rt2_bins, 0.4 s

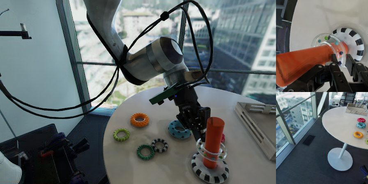R 551 -310 101, -12 -66 -74, 13 73 -67, 21. Camera 203 -437 432, 54 70 -47, 79 -61 0

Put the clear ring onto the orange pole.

0 127 128 112 128 129 128 254
